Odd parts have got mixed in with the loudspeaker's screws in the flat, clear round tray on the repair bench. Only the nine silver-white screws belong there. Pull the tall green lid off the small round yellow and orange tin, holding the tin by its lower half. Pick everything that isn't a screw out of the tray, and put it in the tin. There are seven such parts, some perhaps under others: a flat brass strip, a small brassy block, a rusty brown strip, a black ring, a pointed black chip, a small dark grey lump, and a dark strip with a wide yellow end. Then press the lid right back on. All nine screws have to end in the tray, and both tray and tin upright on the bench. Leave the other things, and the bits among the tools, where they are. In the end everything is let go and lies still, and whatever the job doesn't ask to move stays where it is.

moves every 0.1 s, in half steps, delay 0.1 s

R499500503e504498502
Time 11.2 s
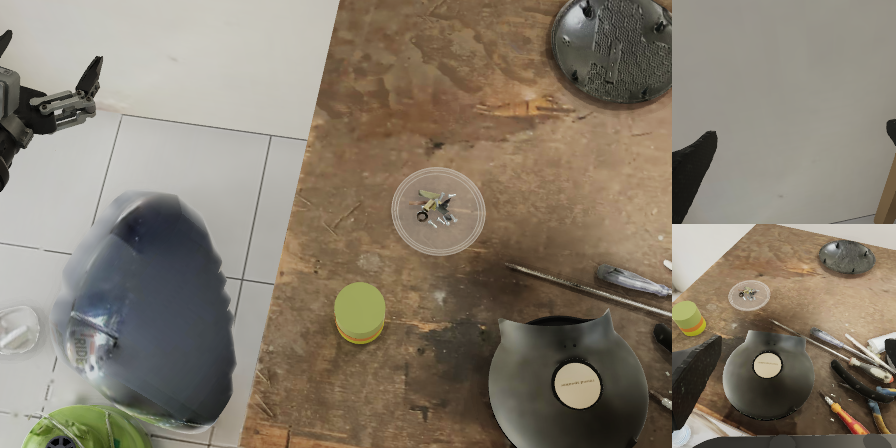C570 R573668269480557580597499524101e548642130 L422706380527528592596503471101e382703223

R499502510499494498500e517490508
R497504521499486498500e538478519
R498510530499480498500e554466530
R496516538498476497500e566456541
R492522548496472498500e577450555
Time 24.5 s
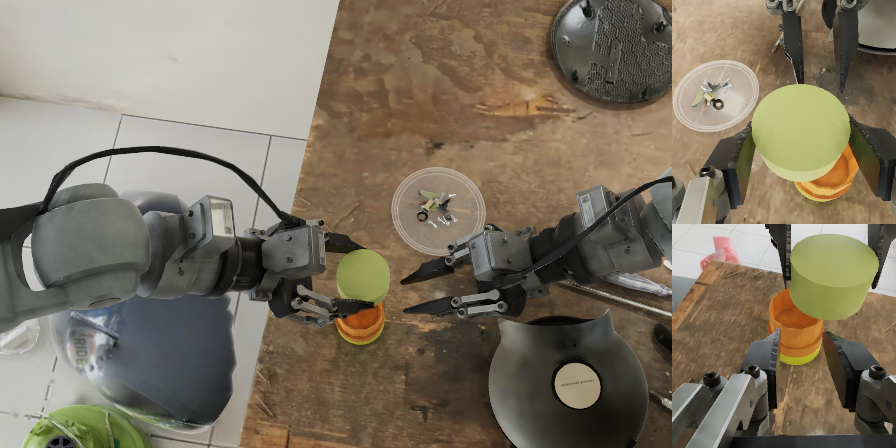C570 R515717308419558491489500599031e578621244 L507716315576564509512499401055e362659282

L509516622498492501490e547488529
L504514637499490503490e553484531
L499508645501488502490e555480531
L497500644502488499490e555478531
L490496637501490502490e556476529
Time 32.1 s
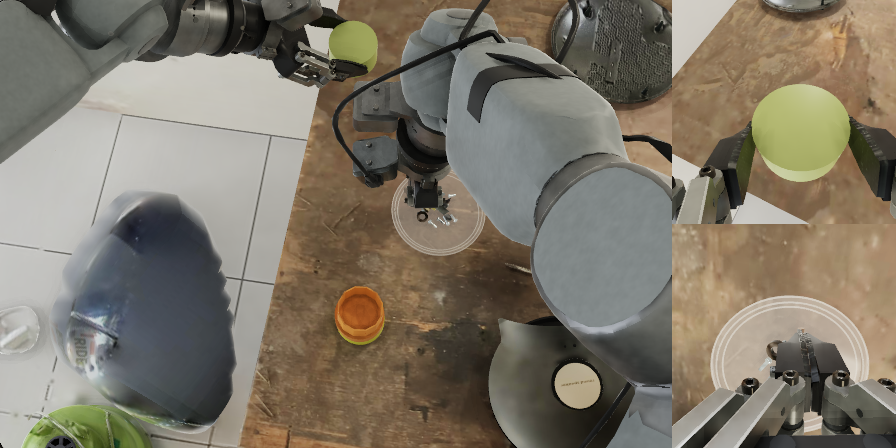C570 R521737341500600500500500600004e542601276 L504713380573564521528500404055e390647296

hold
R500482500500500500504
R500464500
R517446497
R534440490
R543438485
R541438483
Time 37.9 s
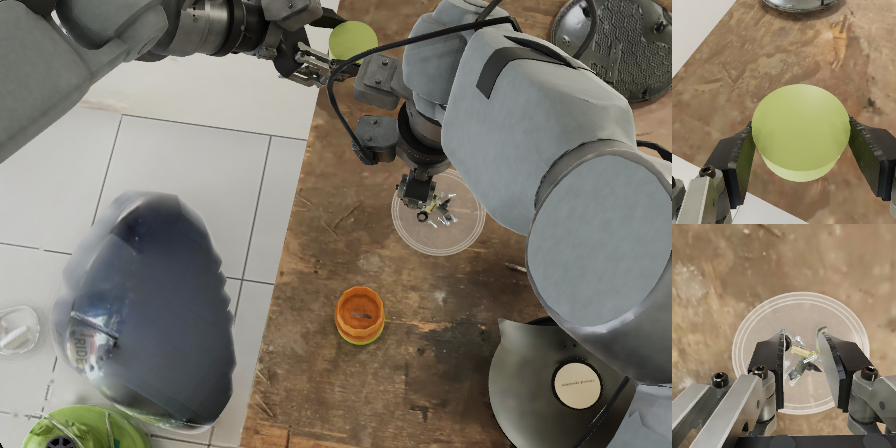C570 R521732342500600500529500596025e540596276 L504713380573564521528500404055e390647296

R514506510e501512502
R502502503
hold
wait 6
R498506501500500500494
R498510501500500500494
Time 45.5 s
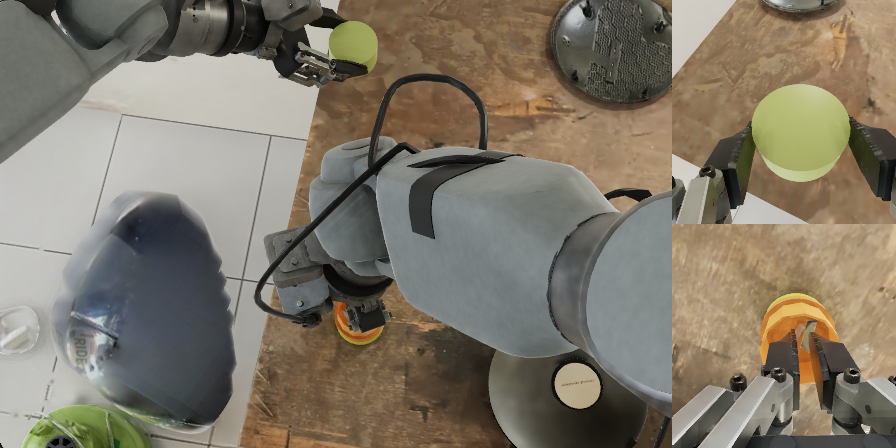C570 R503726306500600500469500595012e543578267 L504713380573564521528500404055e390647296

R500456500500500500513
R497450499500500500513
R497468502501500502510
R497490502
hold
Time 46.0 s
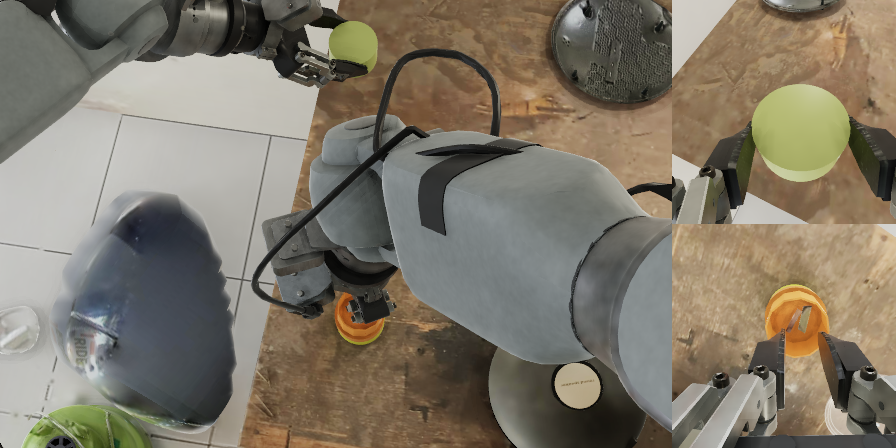C570 R503718307500600500469500595025e544574264 L504713380573564521528500404055e390647296

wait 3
R499502506500498500500e499504503
R499508532502490503500e499514510
R500516564507480507500e500528519
R511522588509472506500e499540524
R522528595508466505500e499550529
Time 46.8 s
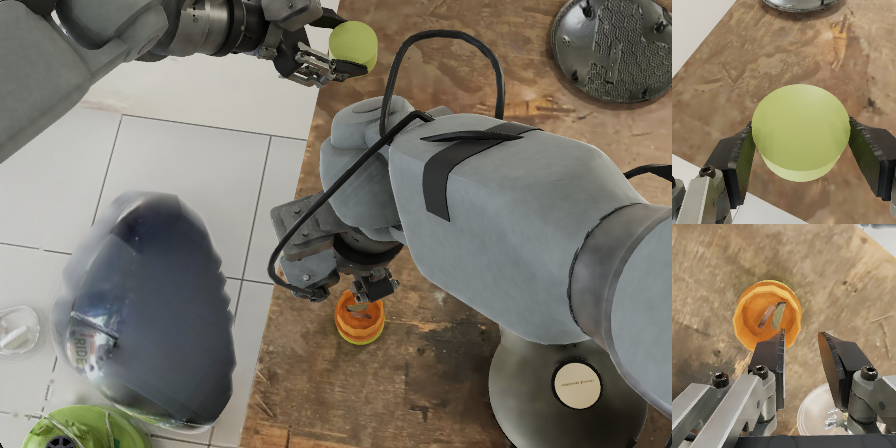C570 R503721317495600503455495589025e544579266 L504713380573564521528500404055e390647296

R536534598507462503500e500558531
R553536587503460498500e499562529
R568536573501462494500e500562526
R573534560497466492500e499558522
R574532543496472490500e497552518
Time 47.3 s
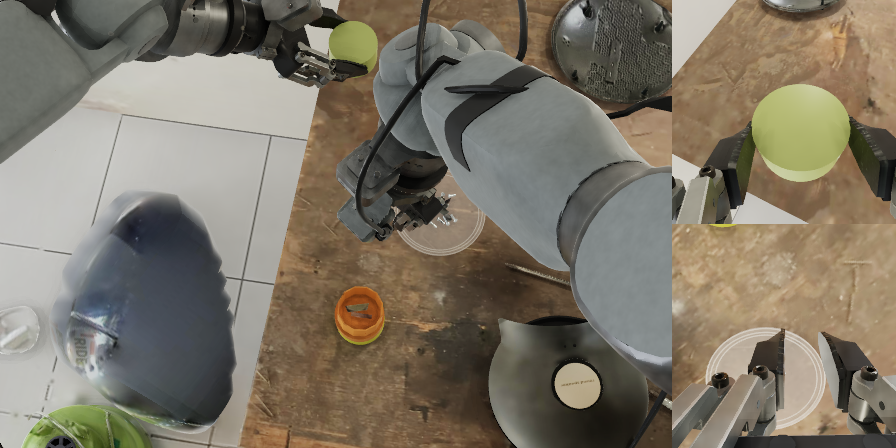C570 R514728334495600503428495569025e544591272 L504713380573564521528500404055e390647296

R563524531497480492500e499540513
R540514518498490494500e500526507
R518506510e499512503
R502502503
hold
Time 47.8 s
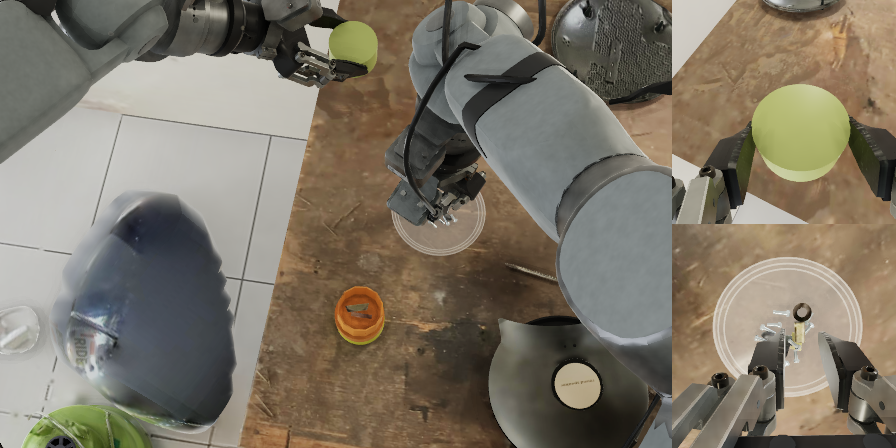C570 R525733339500600500419500559025e544599275 L504713380573564521528500404055e390647296

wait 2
R500504500500500500494
R500508500500500500494
R500512500500500500490
R500512500500500500493
R500510500500500500495
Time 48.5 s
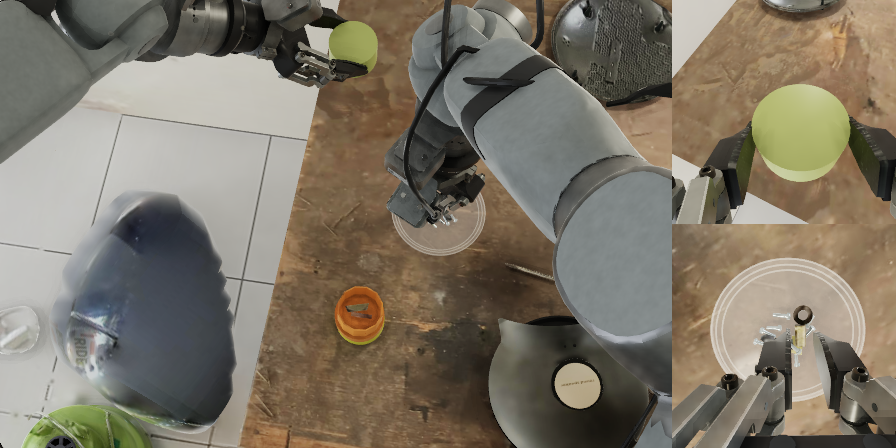C570 R525735339500600500419500559015e544600275 L504713380573564521528500404055e390647296

R501510502
R501508502
R503504501
hold
hold
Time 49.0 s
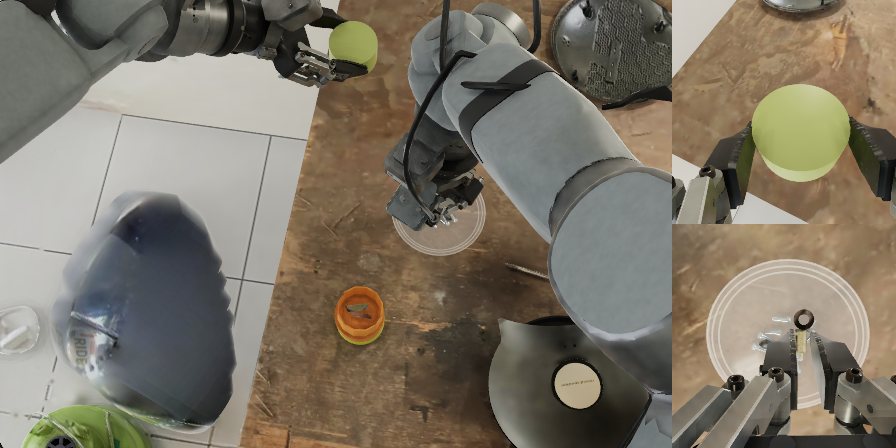C570 R525736339500600500419500559014e543601276 L504713380573564521528500404055e390647296

hold
R501500502500500500495
R500500500500500500495
R500500500500500500493
R499500498500500500494
R499500498500500500495
R500500500500500500495
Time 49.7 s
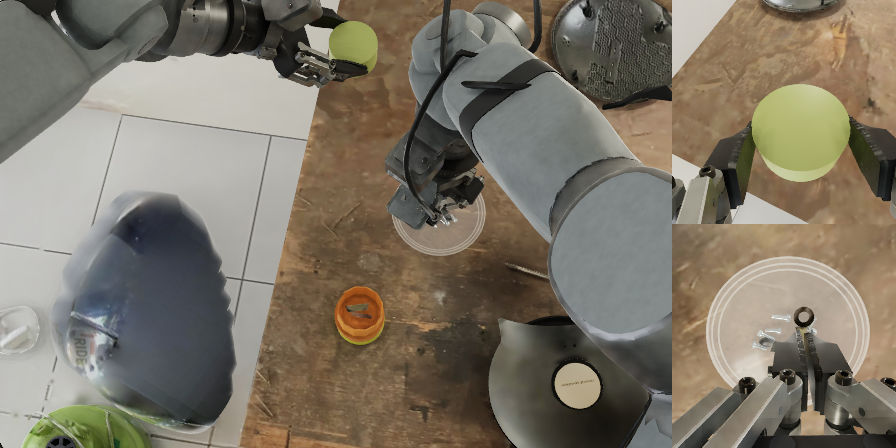C570 R525736339500600500419500559006e544601276 L504713380573564521528500404055e390647296

R500500500500500500495
R500500500500500500495
R500482500500500500504
R500464500
R482448505
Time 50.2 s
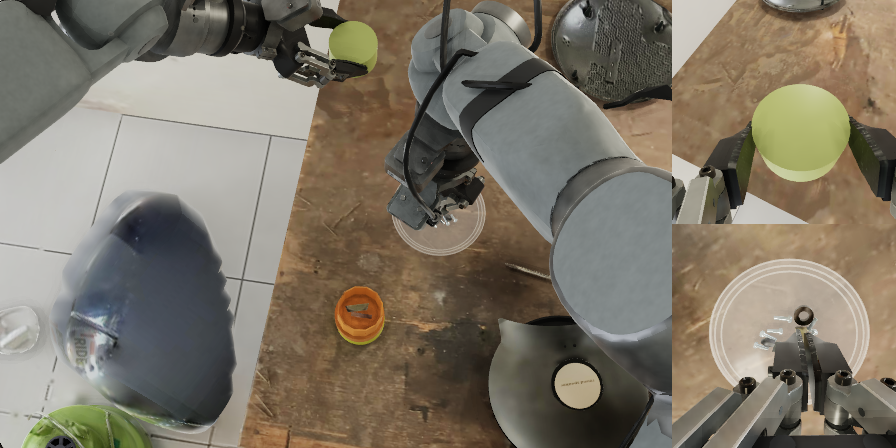C570 R525733339500600500419500559006e543599275 L504713380573564521528500404055e390647296

R460442508
R448442512
R450442510
R471466507
R490486504e503500498
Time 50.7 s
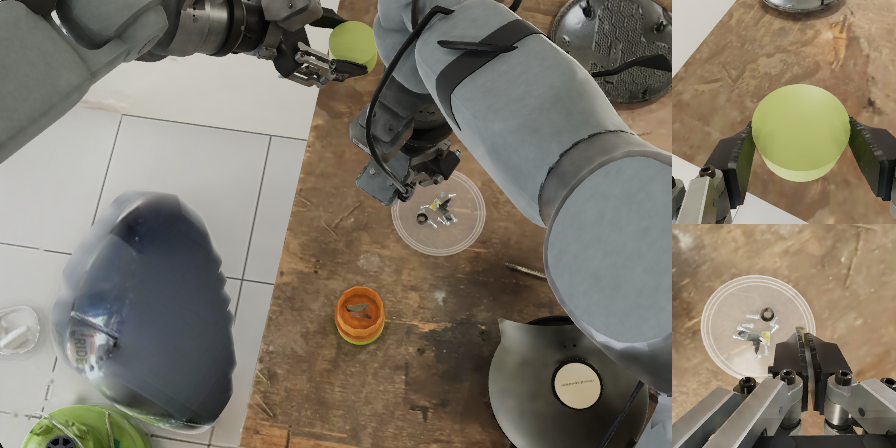C570 R516721341500600500419500559006e541593274 L504713380573564521528500404055e390647296

Re508506497
hold
hold
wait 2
R492502495500502500500e498498501
R472500489502512506500e498488497
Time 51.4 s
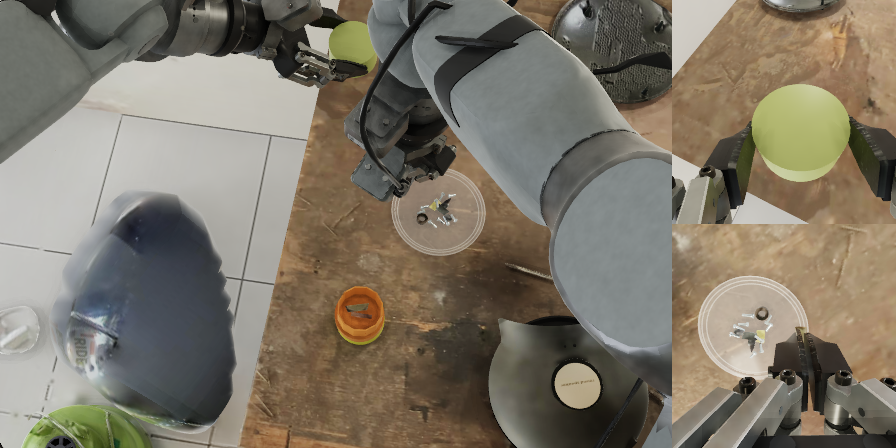C570 R516720341500600500419500559006e542592274 L504713380573564521528500404055e390647296

R447496479501524513500e497476492
R436492470502536515500e497464488
R436492458502546515500e497456483
R449494445500552512500e497452481
R470496434496556505500e498450478
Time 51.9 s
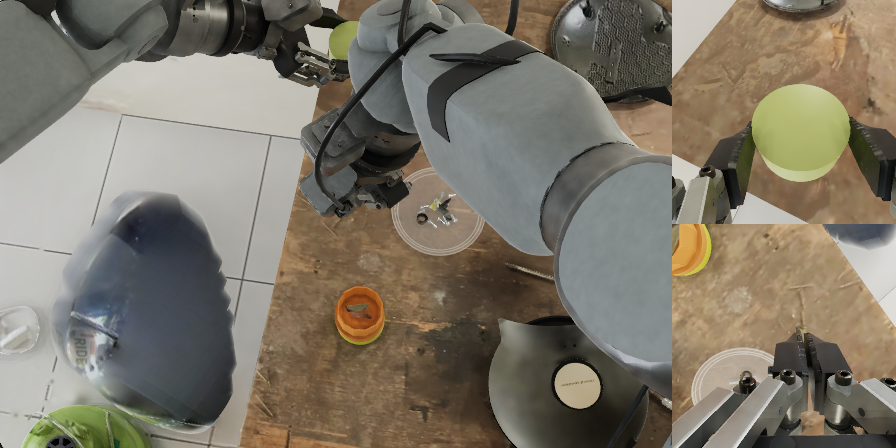C570 R500720333487599506449489585006e541584271 L504713380573564521528500404055e390647296

R490498421493558500500e497452476
R511500413491556494500e496452474
R527500407490550488500e497456476
R534498412489542486500e498464478
R529498427490530488500e498472482
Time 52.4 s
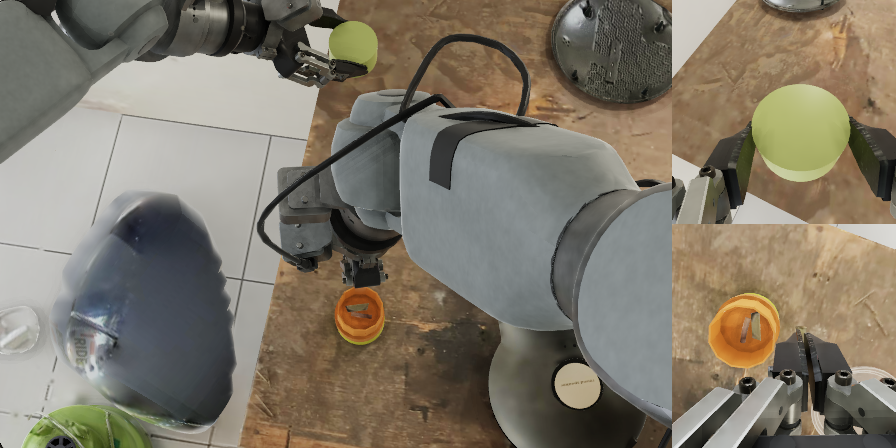C570 R503720312496600502496497600006e541574266 L504713380573564521528500404055e390647296

R521498454495518492500e498484489
R507498481498506497500e500492496
R502498496
hold
R502498503
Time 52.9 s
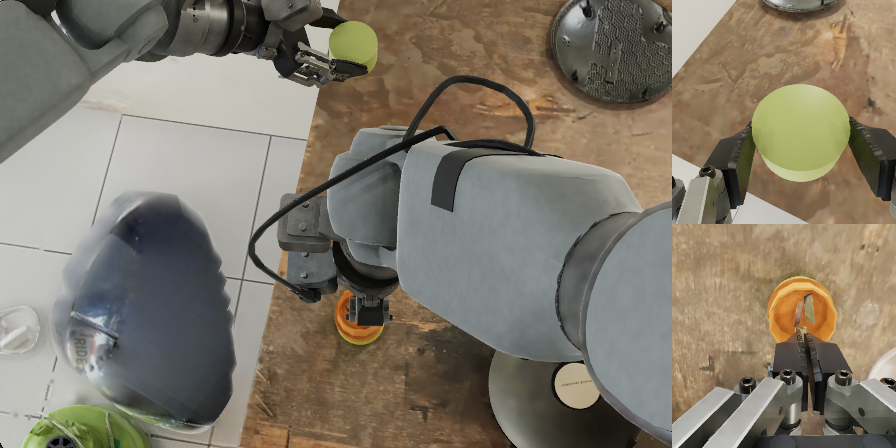C570 R505720306500600500503500600006e540572264 L504713380573564521528500404055e390647296

R502498503
R502498503
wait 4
R500514500
R500530500
R500540496
R500540496
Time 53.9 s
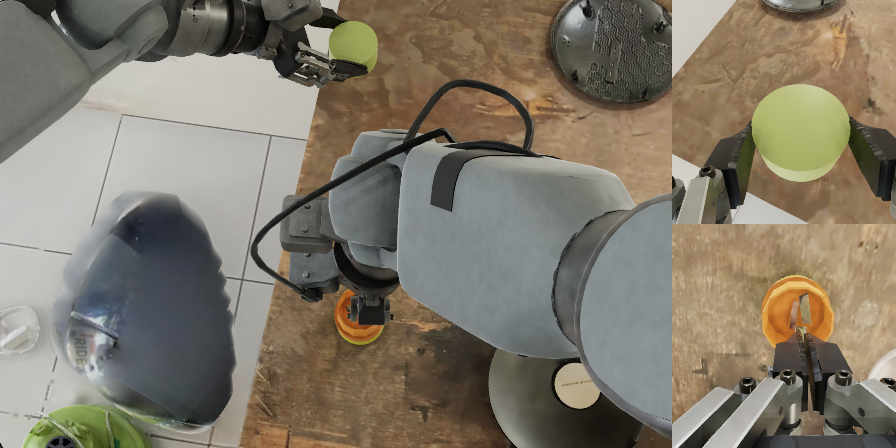C570 R506723307500600500503500600006e540573265 L504713380573564521528500404055e390647296

R498524497500500500514
R498510497500500500506
hold
hold
hold
